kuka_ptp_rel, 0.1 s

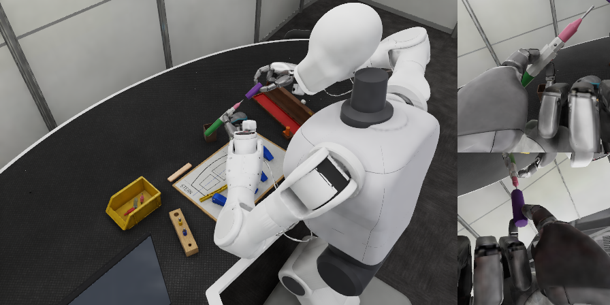R joints 107 -72 -33 108 -53 -27 12, 475 -163 292, 28 82 -50, -96 19 -22, 19, tips -50 -83 194, -48 -110 195, -28 -79 95, -8 -80 88, 11 -87 81. L joints 38 -27 34 98 47 -36 13, 515 -31 209, 82 -45 35, 5 -55 -83, 17, tips -46 87 188, -47 115 190, -26 85 90, -5 87 85, 13 92 75. Camera -201 729 1111, 47 -50 -73, -73 -68 0

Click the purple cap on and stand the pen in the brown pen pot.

R: PTP_REL {A1 -0.24, A2 0.68, A3 -0.05, A4 -0.43, A5 -0.81, A6 -0.73, A7 0.58}
R: GRIP(0.0)
L: GRIP(0.0)
